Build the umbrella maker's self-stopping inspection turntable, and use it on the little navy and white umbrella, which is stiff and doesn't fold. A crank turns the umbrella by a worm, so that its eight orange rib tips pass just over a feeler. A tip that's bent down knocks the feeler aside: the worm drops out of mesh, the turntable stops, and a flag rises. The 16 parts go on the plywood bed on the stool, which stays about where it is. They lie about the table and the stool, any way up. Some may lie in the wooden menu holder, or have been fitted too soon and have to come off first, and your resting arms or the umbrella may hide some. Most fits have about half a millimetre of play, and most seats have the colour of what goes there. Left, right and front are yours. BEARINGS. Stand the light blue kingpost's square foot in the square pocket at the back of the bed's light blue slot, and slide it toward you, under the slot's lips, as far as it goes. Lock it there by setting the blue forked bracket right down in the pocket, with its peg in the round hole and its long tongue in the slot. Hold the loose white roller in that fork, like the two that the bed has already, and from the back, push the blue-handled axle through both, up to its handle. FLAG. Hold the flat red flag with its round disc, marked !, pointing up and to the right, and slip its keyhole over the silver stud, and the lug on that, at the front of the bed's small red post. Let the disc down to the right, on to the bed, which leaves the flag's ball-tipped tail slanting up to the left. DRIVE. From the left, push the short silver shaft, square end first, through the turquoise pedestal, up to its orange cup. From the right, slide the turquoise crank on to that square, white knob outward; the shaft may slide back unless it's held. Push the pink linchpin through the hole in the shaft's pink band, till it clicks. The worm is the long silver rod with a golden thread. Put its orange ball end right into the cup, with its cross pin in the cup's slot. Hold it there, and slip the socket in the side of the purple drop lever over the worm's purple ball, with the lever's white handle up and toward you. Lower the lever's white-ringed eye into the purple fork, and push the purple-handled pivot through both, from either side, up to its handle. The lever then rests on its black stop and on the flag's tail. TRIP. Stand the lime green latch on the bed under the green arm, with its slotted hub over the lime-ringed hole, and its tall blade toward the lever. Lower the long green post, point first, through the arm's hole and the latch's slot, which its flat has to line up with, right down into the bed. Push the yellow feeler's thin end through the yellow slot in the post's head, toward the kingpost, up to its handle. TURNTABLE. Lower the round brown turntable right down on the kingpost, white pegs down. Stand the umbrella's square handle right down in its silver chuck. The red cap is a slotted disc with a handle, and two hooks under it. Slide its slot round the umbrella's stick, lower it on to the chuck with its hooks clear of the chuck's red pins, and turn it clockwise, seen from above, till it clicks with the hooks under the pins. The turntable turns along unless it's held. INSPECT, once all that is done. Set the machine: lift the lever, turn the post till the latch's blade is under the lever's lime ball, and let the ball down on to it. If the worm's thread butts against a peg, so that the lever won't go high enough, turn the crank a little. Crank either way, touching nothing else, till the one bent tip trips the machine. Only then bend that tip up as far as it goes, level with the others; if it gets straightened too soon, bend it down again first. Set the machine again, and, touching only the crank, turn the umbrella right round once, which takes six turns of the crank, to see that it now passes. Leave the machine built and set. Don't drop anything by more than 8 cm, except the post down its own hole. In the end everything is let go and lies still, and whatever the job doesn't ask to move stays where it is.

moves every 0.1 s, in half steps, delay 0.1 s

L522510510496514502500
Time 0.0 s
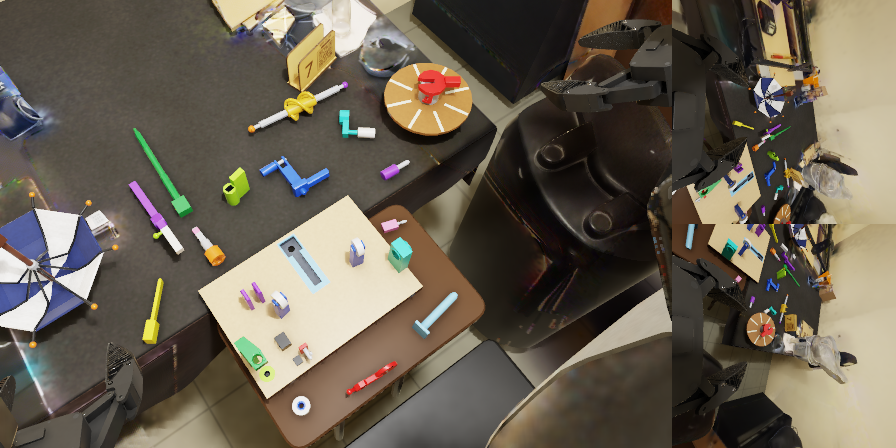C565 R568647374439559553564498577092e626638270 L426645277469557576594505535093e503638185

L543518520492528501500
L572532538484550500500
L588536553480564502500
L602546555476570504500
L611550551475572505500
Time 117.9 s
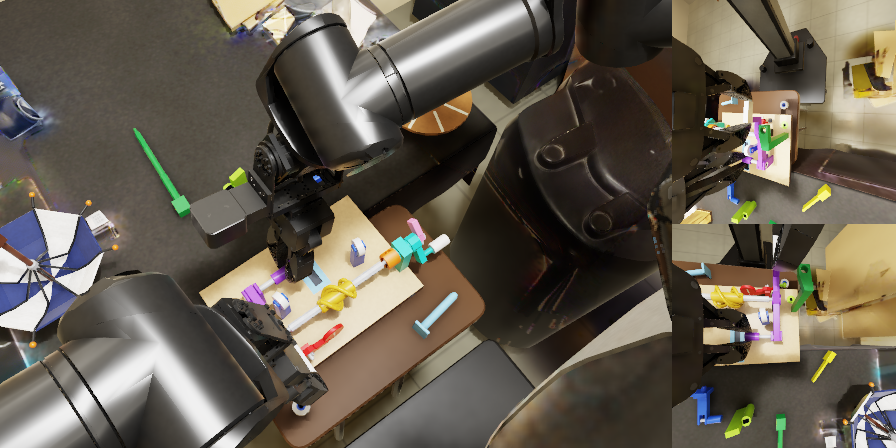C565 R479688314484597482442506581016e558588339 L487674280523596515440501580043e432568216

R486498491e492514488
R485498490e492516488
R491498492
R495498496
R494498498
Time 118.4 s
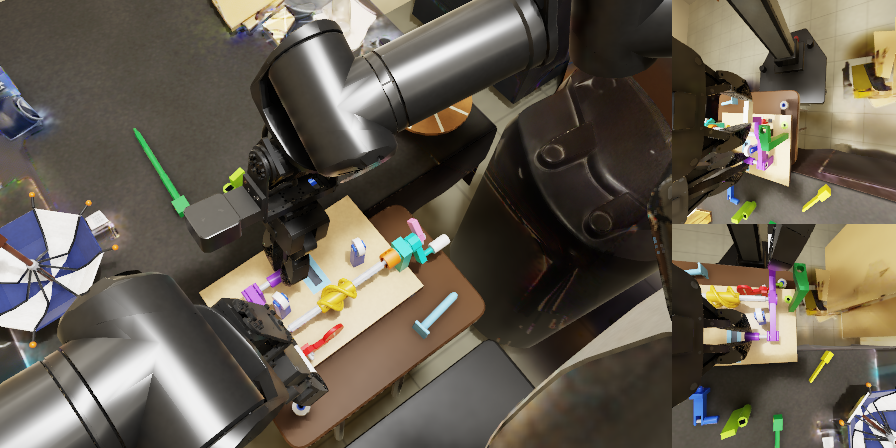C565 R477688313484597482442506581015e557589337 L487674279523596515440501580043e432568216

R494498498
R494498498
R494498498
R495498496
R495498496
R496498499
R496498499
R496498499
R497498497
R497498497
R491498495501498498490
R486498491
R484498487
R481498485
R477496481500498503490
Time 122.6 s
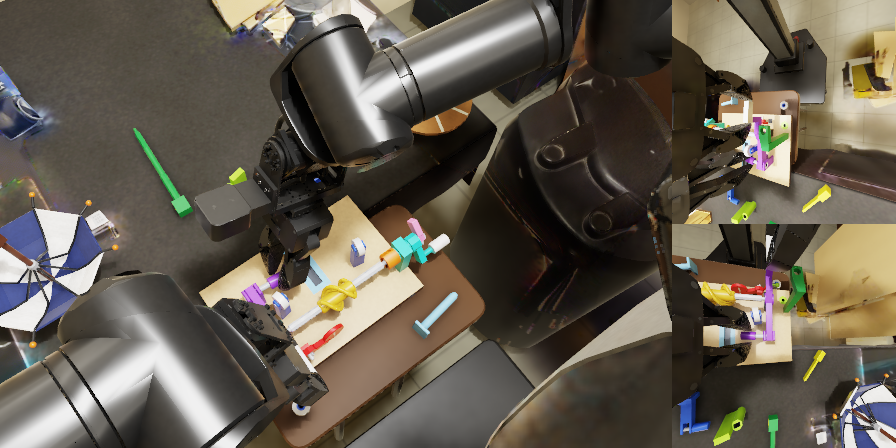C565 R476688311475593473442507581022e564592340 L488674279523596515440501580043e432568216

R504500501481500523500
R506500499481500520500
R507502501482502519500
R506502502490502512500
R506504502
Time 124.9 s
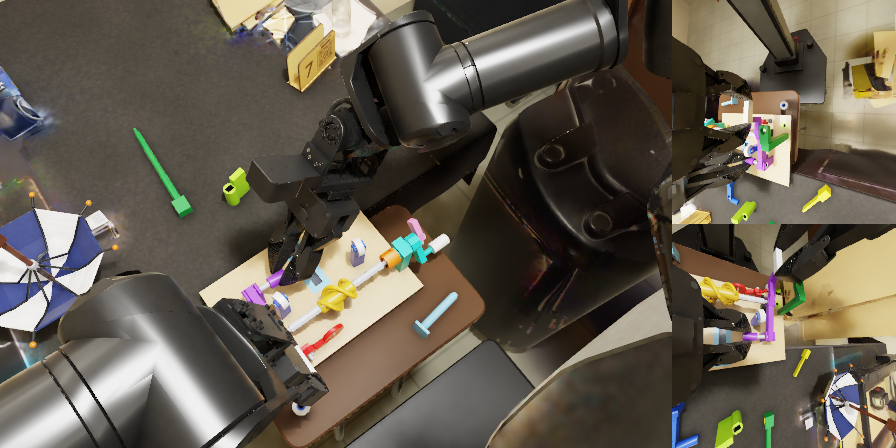C565 R476688311457581460441509580015e580599345 L488674279523596515441502580043e432568216

R494494488 L500498500
R494494488 L501500498
R494494488 L503502497
R494494488 L501502498
R494494488 L499500502
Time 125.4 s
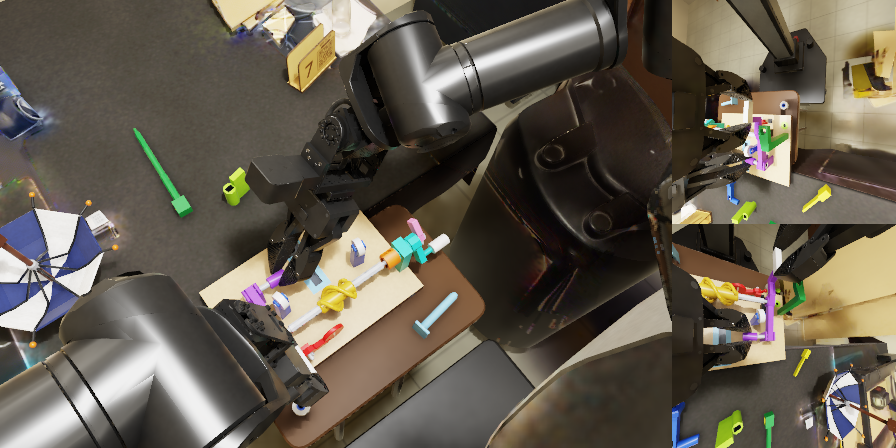C565 R476688311457581460441508581015e580599345 L488674279523596515441501580043e432568216

R494494488
R494494488
R494494488
R494494488
R494494488
R494494488
R494494488
R494494488
R494494488
R494494488
R494494488
R494494488
R494494488
R494494488 L501510498506498505490
R494494488 L501520496514500509490
R494494488 L502524494517500511490
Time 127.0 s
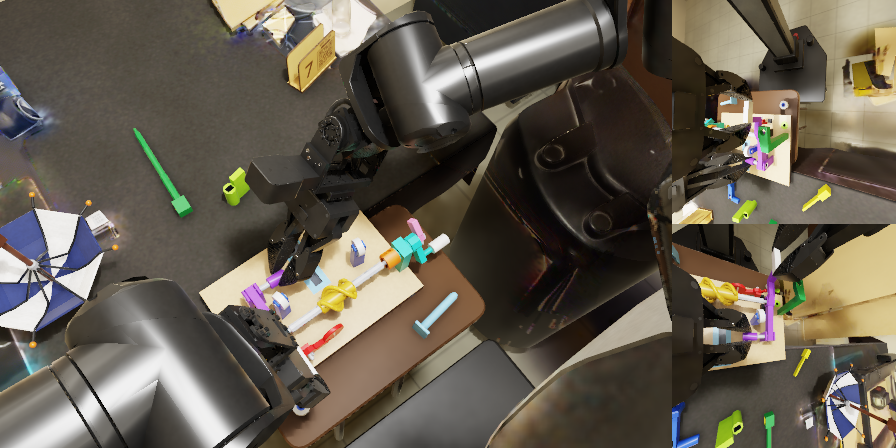C565 R476688311457581460441508581015e580599345 L488675279521596518441498580043e432569216

R494494488 L504522495515498510490
R494494488 L501512498508500506490
R496494489 L498504499
R496496492
R496496492
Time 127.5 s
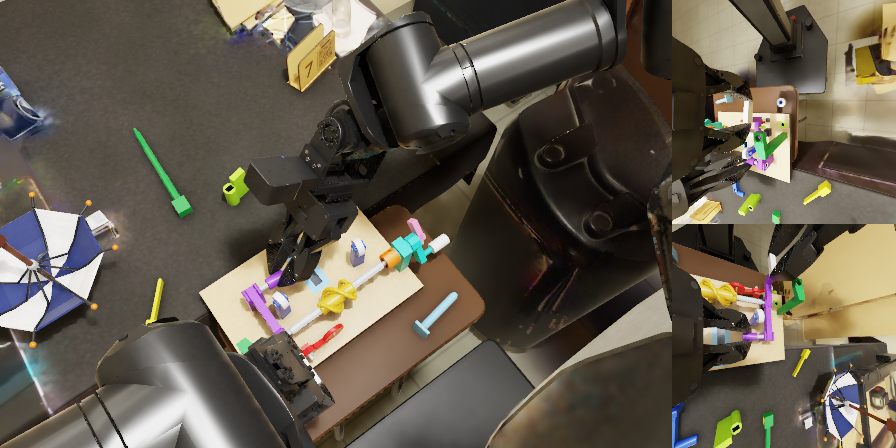C565 R475688311457581460441508581015e579599345 L488678278515595526441488580043e432572214

R498496493
R501498496
R501498496
R501498496
R501498496
R501498496
R501498496
R501498496
R501498496
R501498496
R501498496
R498500493
R495500491500498497490
R492498491
R492500491501498496490
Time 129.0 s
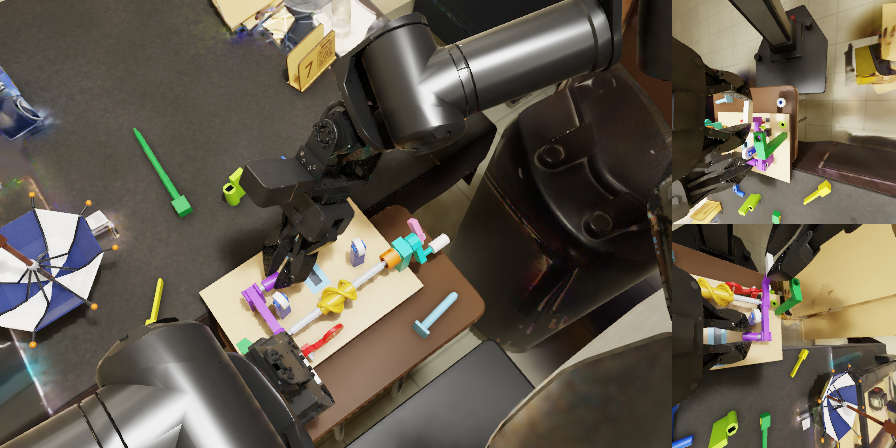C565 R474687310457581460441508580015e578599344 L488678278515595526441488580043e432572214

R492500491
R492500491
R495502493 L499506502505500504490
R495502493 L500512500508500506490
R495502493 L501516498509500508490
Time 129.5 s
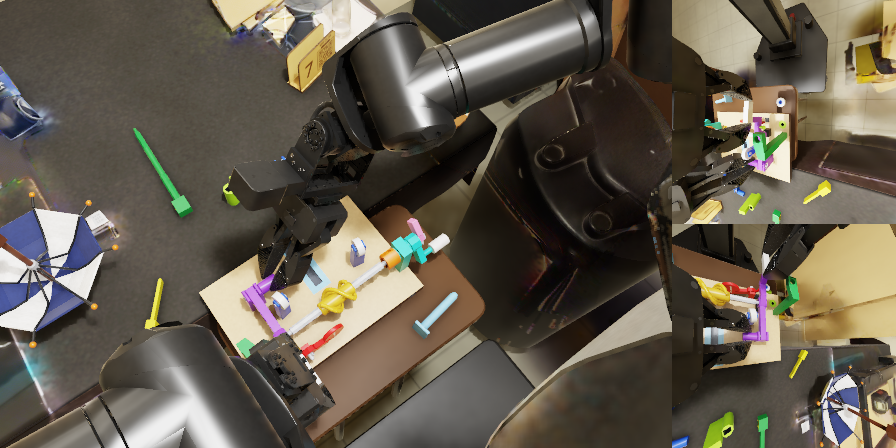C565 R473687309459582460440509580015e575598344 L489679278514595528441486580043e432573214

R495500493 L500516500509500508490
R495500493 L498516499509500508490
R495502493 L498514499511500509490
R495502493 L498508499506500505490
R495500493
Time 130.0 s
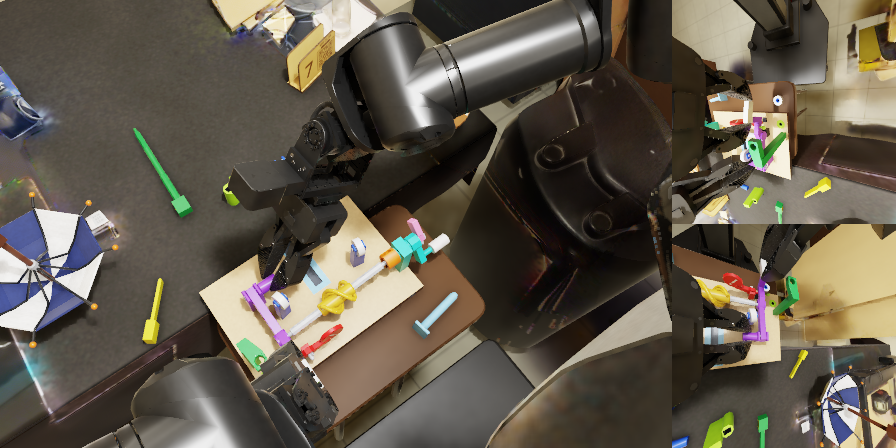C565 R473687309459582460440509580015e575598344 L489683278508593535442476578043e432576213

R495500493
R495502493
R495502493
R495500493
R495500493
R497502495
R497502495
R495500493
R495500493
R497502495
R497502495
R495500493500498500514 L499500502500500500514
R495500493500498500508 L499500502500500500510
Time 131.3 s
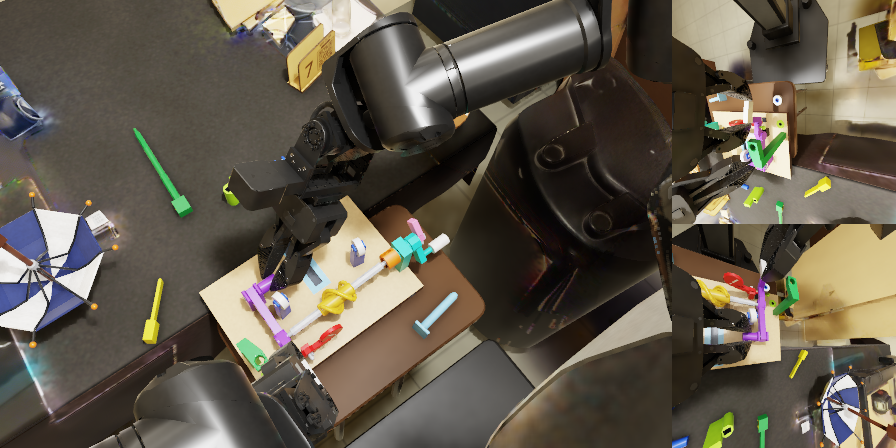C565 R473687309459582460440509580016e575598344 L489683278508593536442475578043e432577213

R498502496502500501506 L499500502500500500509
R502502494 L504500498
R502502494 L505500497
R502504494 L505500497
R502504494 L504500498
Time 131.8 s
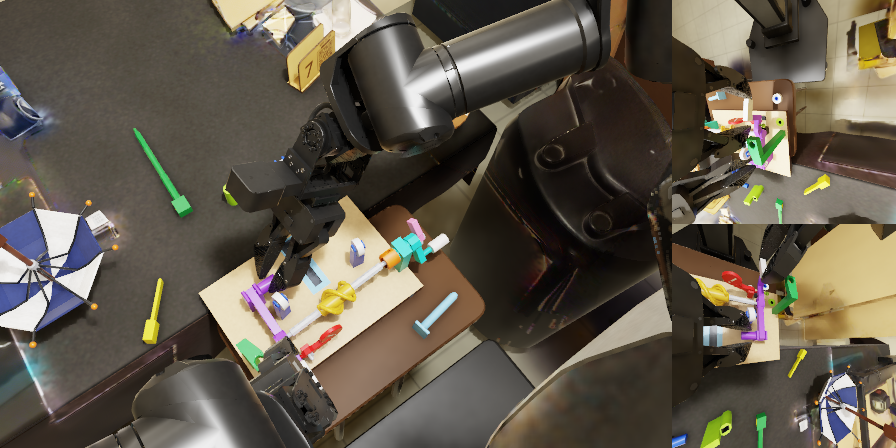C565 R472687309459582461440508580021e575598344 L488683278507593536442475578052e432576213

R513484500 L502482491
R525466505 L500462484
R546446481495500503500 L497458485
R567442459492502507500 L497462487
R598470448482504516500 L499478492
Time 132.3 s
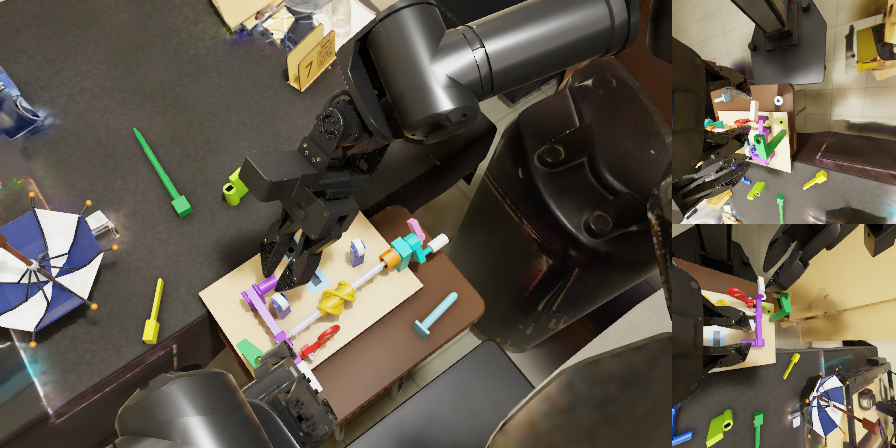C565 R477677304456579457439509579021e584596346 L488677275508593536442475578052e432574209

R607492463476508527500 L501492498
R627528492478510524500
R628542504484506523500
R637556516489504517500
R639560520493502512500
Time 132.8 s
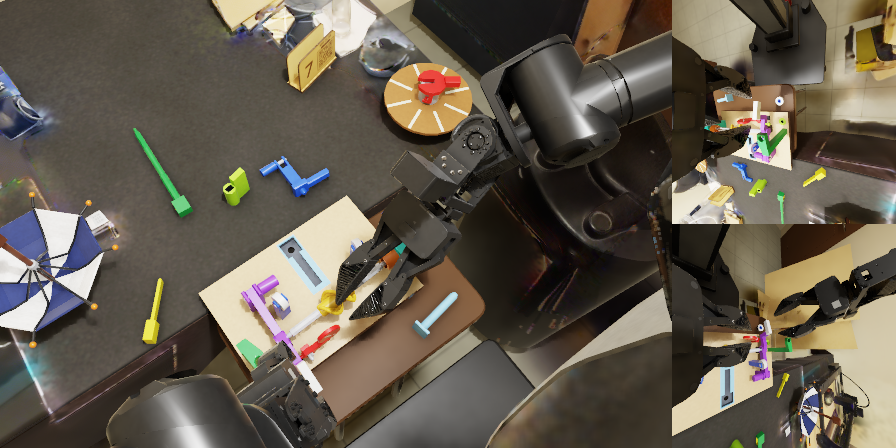C565 R502673295437555444438508578022e619599345 L488675275508593536442475578052e432573207

R638564524497498510500
R641568526501496508500
R634574531501494506500
R626576538502490504500
R581582550504492498500
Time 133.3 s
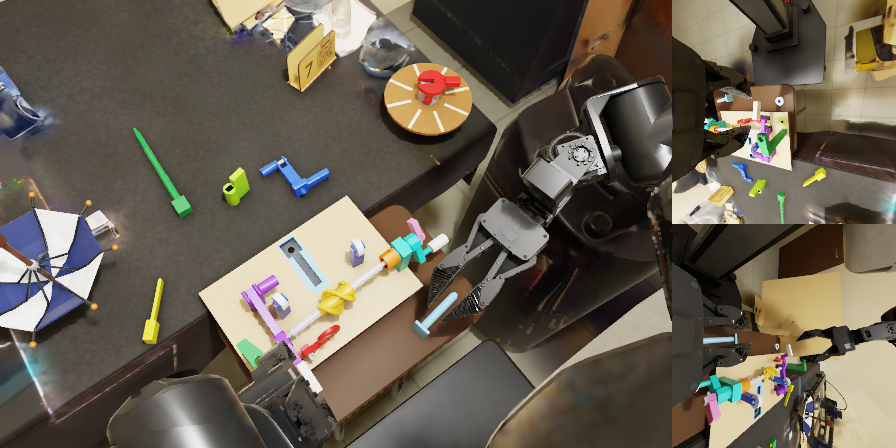C565 R533682298434541437432502573022e637599337 L488675275508593536442475578052e432573207

R539586557504496495500
R499560536
R491550518505502494500
R495530506
R505522509
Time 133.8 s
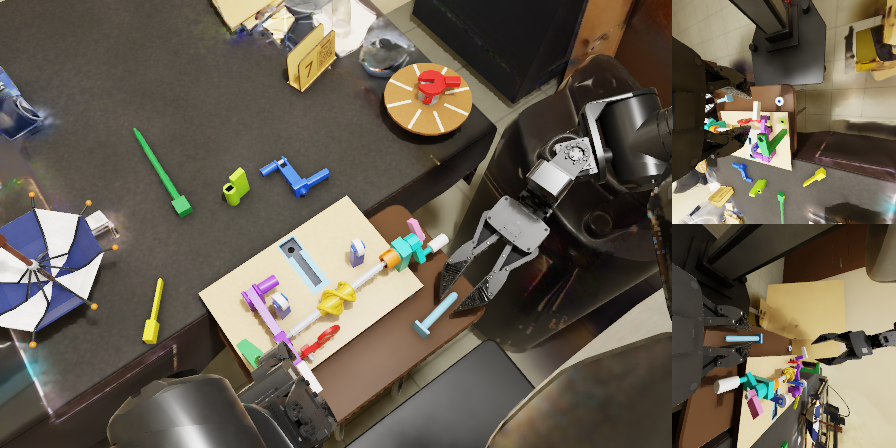C565 R536694304436540435429501570022e631606336 L488675275508593536442475578052e432573207

R513518513504502495500
R513518513
R511518512
R511516512
R508510509
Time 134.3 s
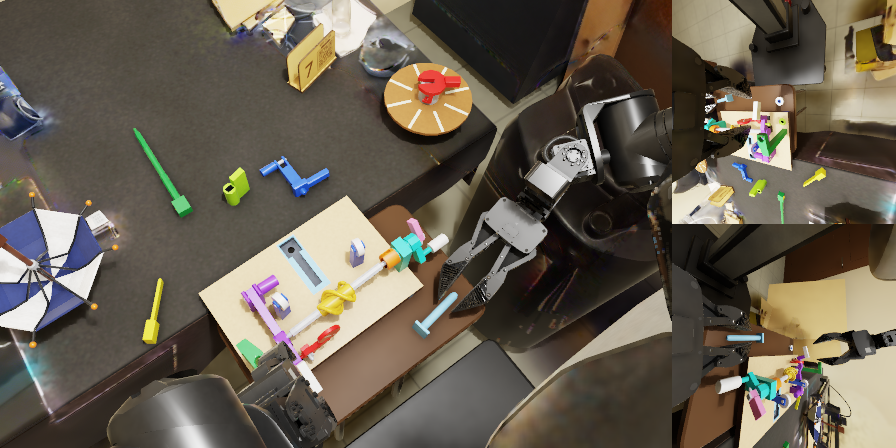C565 R536695304436541435429501571022e631607336 L488675275508593536442475578052e432573207

R508508506
R505506504
R502504501
hold
hold
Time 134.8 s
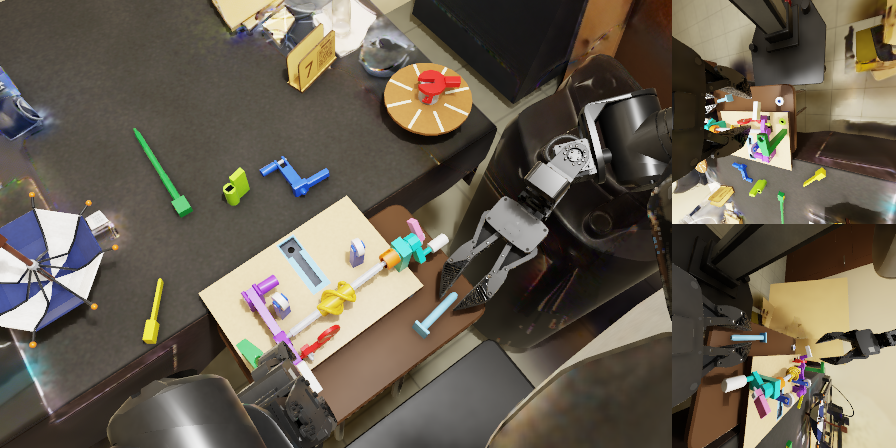C565 R537696305436542436430501571022e631607336 L488675275508593536442475578052e432573207

hold
R487510487
R472518475
R468518466
R472518467
R485512480499498502478
R495502491499498502478
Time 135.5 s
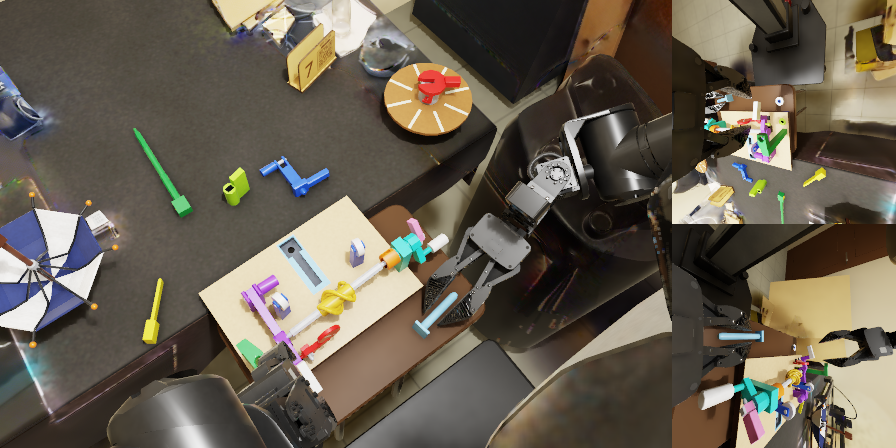C565 R531700300436542436430500571019e627610335 L488675275508593536442475578052e432573207

R501500498500500500485
R501500498498500499489
R500500500498500499489
R500500500500500500489
R500484500
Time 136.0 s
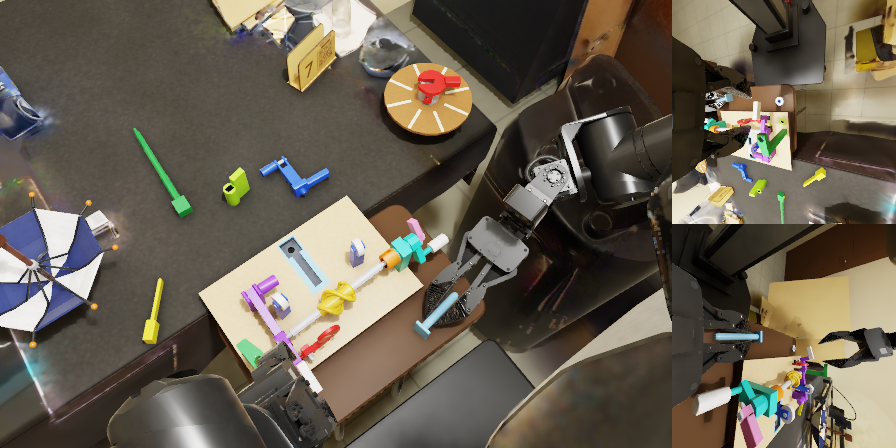C565 R531700299436542436429501571012e627611335 L488675275508593536442475578052e432573207

R500466500
R499454502
R497450500
R497468500
R496486502
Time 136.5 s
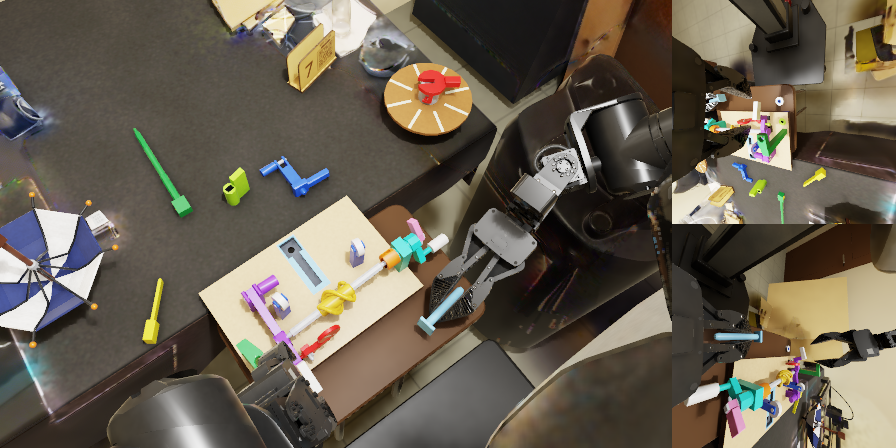C565 R531693299436542436429501571012e631606337 L488675275508593536442475578052e432573207

hold
hold
hold
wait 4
R493474499514492509490
R486450501530484517490
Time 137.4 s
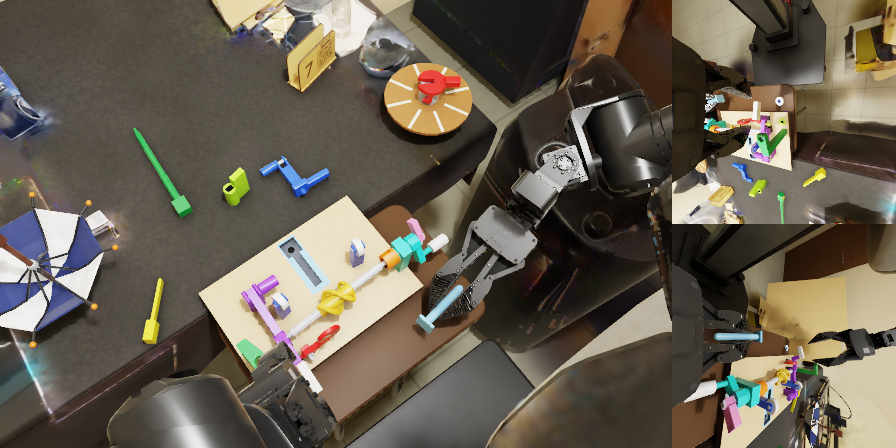C565 R531691299436543436429499570012e631605337 L488675275508593536442475578052e432573207

R468442510546474529490
R458448517554468536490
R451458522556464535490
R453464523556462535490
R448468522556460535490
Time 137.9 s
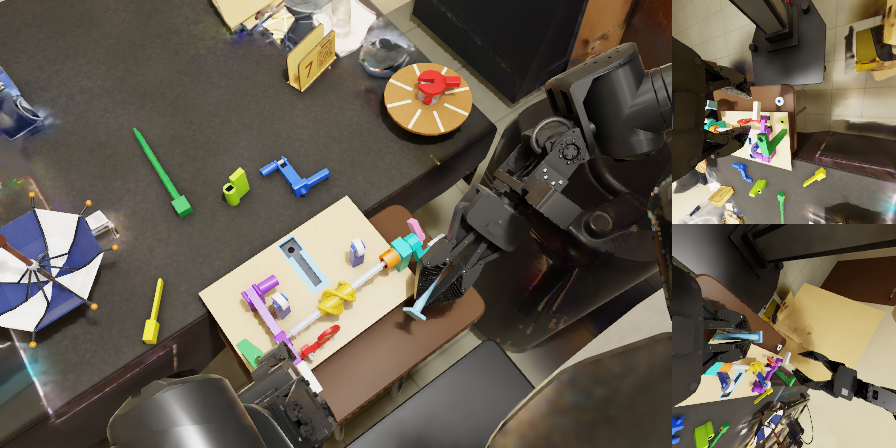C565 R524681302441554440420454538012e630598341 L488675275508593536442475578052e432573207

R448472522555458534490
R447472524553456533490
R447476524553456533490
R447480527552454532490
R449482525551452529490e439476525
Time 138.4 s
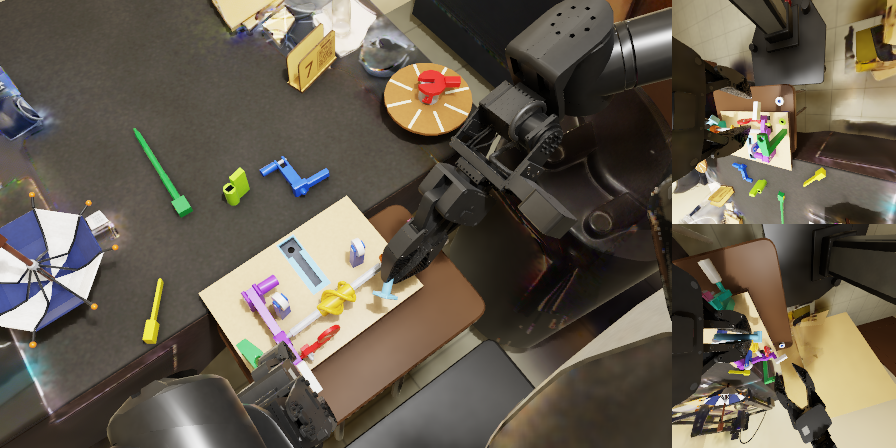C565 R513677307446566447434428477012e620595347 L488675275508593536442475578052e432573207

R445486530551452529490e434472524
R449488525550448527490
R450492527550448525490
R447492527550448525490
R446492526547446525490
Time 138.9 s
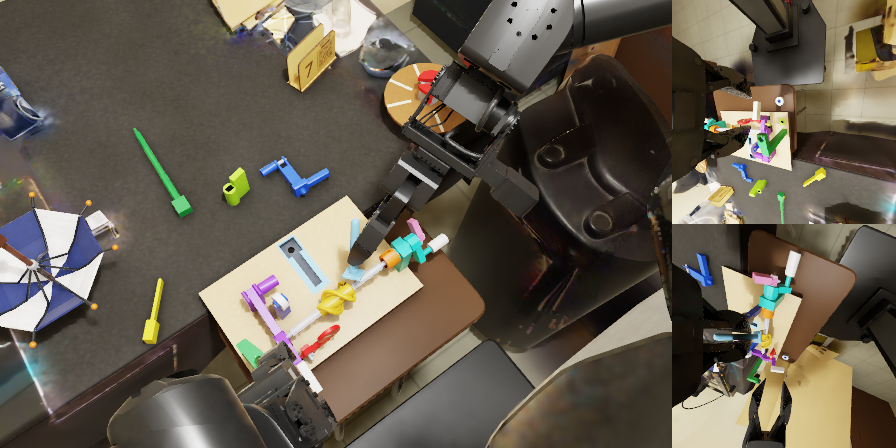C565 R501675314451576456476440424012e604590351 L488675275508593536442475578052e432573207

R446496526545444524490
R449502528546442519490
R450506527545442518490e429460502
R447514527543442517490
R452526531544440515490
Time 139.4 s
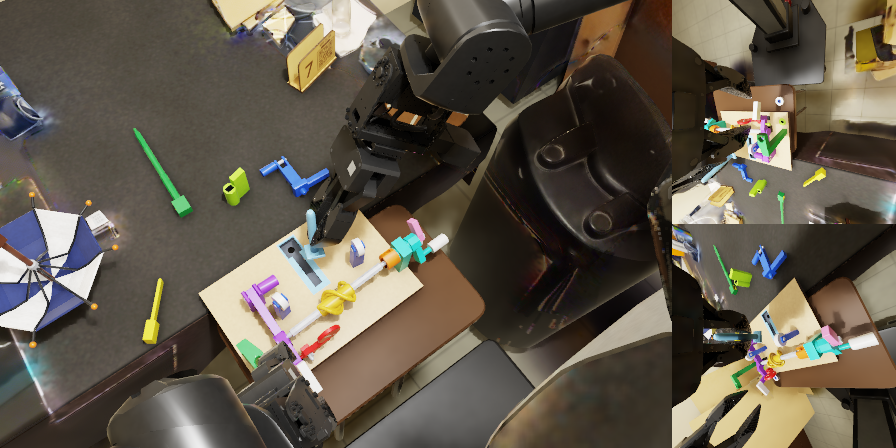C565 R487675321456583465531477408012e588583352 L488675275508593536442475578052e432573207

R459546526534452512490
R468562523525466507490
R489562514513484500490
R499548502
R501526498
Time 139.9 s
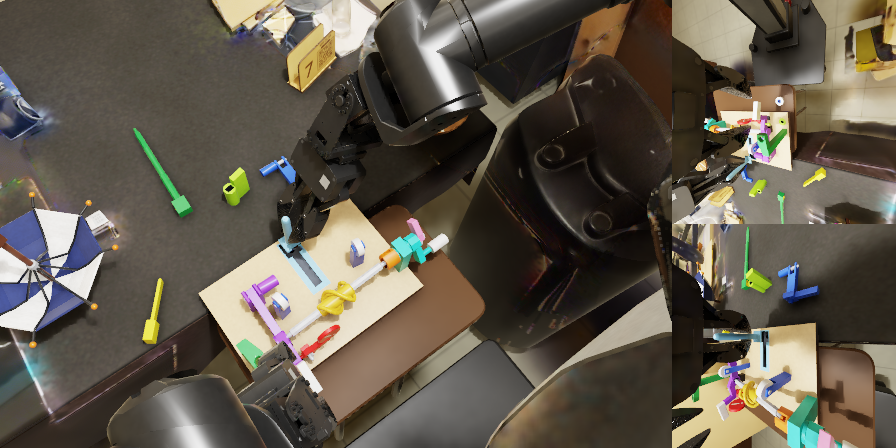C565 R479686327460587471559500419012e576583349 L488675275508593536442475578052e432573207

R501510498
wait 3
R500502497
R498504496499498502490
R498508496
R501512498
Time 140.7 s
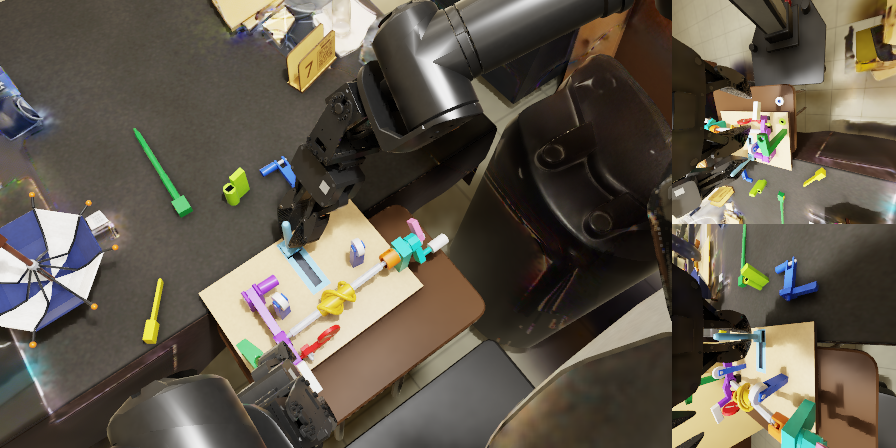C565 R479689326460587470560500420012e576585349 L488675275508593536442475578052e432573207

R503512500
R500510500
R500510500
R501512498
R501512498
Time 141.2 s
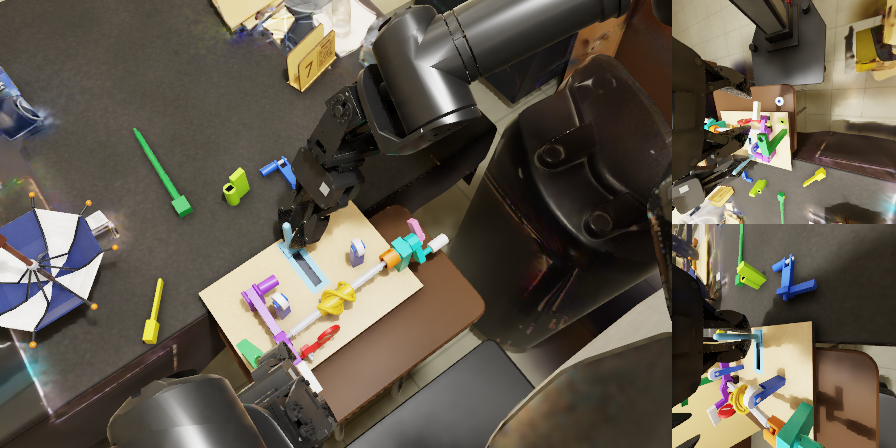C565 R479690326460586470560500420012e575586348 L488675275508593536442475578052e432573207

R501510498
R503510497
R503510497
hold
hold
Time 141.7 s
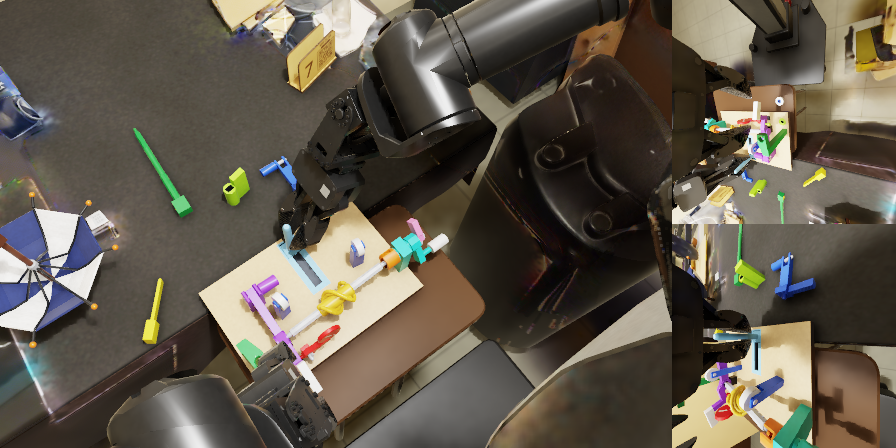C565 R479692326460587470560500420012e575587348 L488675275508593536442475578052e432573207

R501502498500500500514
R501502498500500500508
R501500498500500500506
hold
hold
hold
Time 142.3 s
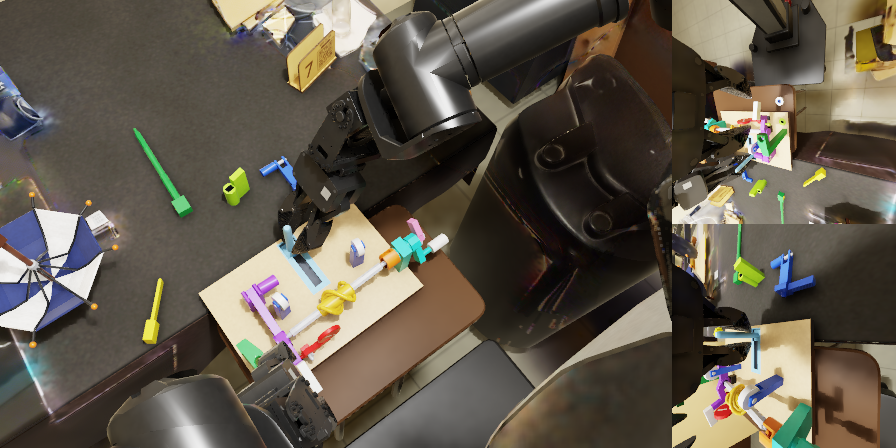C565 R479692326460587470560500420019e575587348 L488675275508593536442475578052e432573207

R498506499491500485500
R500514497481498472500
R503508487488500483500
R515504481
R516502480
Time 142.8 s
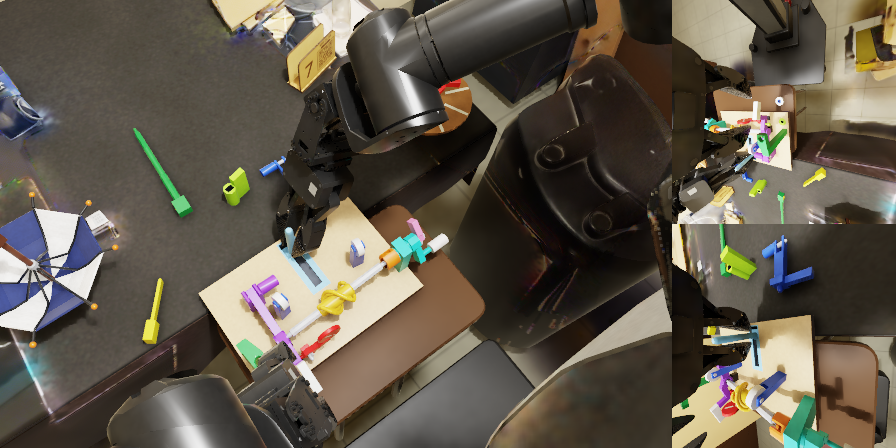C565 R480694324470588463559487420019e568587345 L488675275508593536442475578052e432573207

R506500492
hold
hold
R513500487
R523500472
R527498463
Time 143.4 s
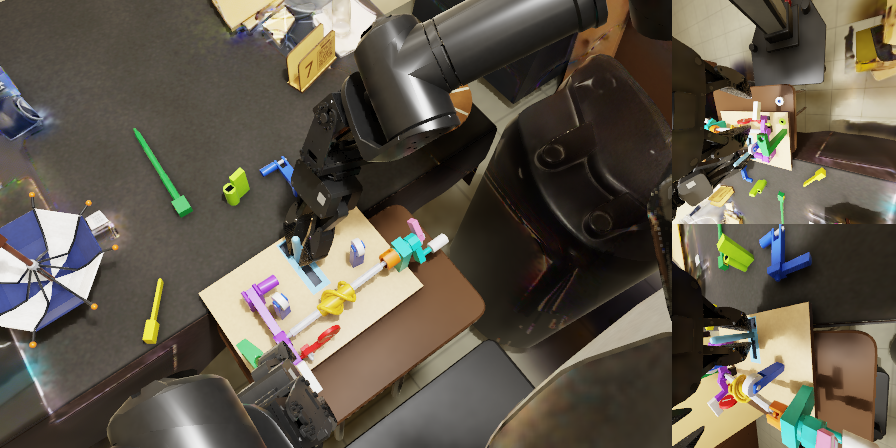C565 R483694321470588463559487420019e571587346 L488675275508593536442475578052e432573207

R527498460
R526498465
R523498465
R514498480
R506498489
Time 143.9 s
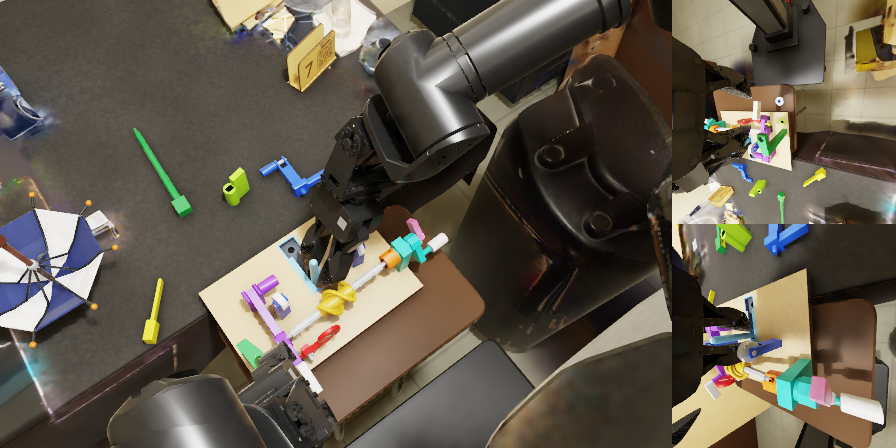C565 R489694313470588464559487420019e575587348 L488675275508593536442475578052e432573207

R503498493
R502500491
R502500491
R503500493
R503500493
R503500493
R503500493
R502500494
R502500494
R502500494
R502500494
R502500494
R502500494
R502500494
R502500494
R502500494
R498498499
R496496502
R502476510
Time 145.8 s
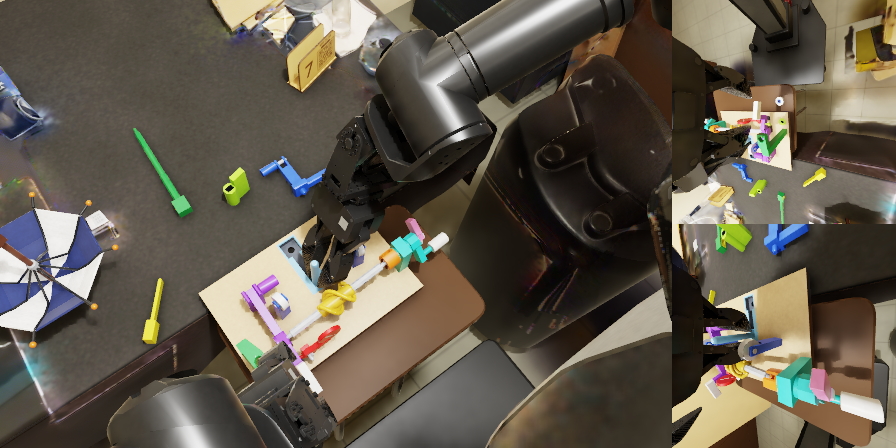C565 R489694313470588463559486420017e577586349 L488675275508593536442475578052e432573207

R508456519
R506450543500518513500
R498452566499538527500
R491476578499554530500
R482494570497564529500
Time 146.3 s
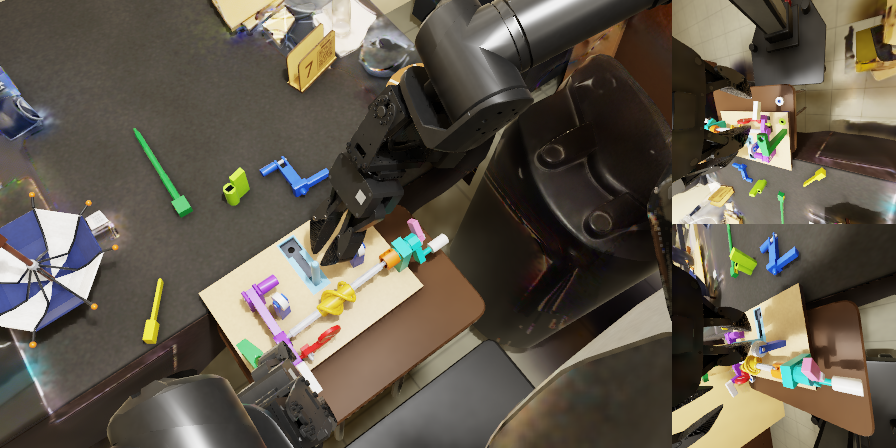C565 R490684320455583467546490412019e588585352 L488675275508593536442475578052e432573207

R484504561498568522521
R488508562499568514521e542532490
R484504561498568509516e518526491
R491508565498570499507
R491506559498570493500
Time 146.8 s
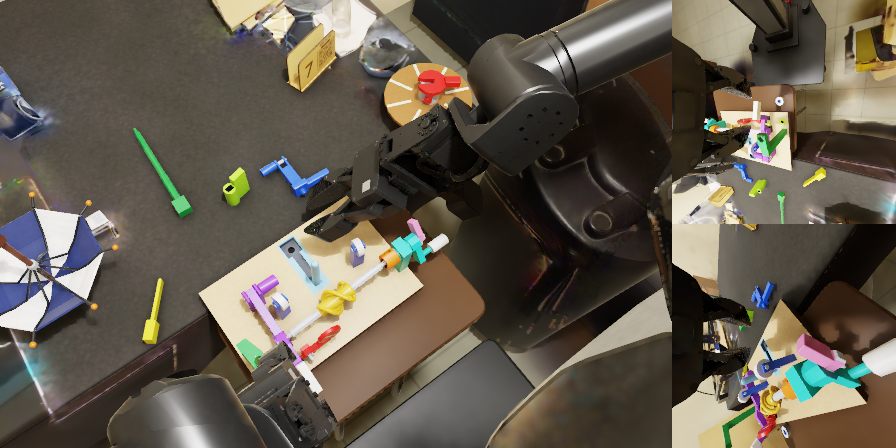C565 R486685335433575501487490401038e601594350 L488675275508593536442475578052e432573207

R483500556498570490500
R485502557498568483500
R485504557496566476500
R483504559494562472500e406504483
R482506560495558471500e397494478
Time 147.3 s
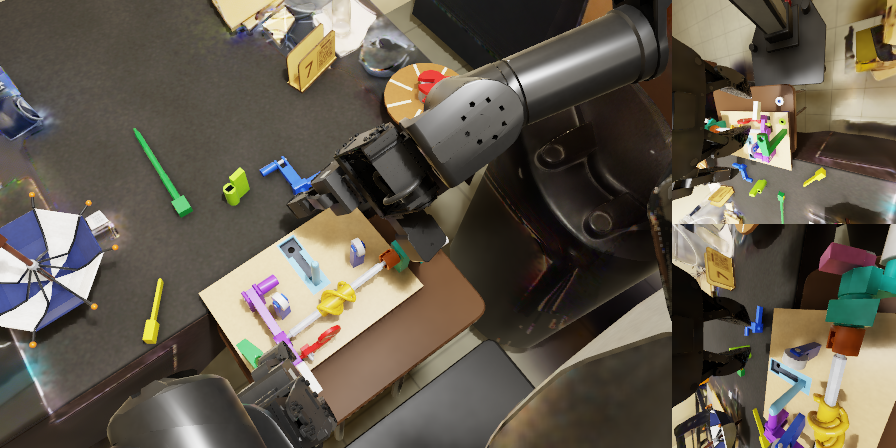C565 R483687346458585532431493428040e589602345 L488675275508593536442475578052e432573207

R485514557501536480500
R486524543502516491500
R499518530503506497500
R503506515
R506498512
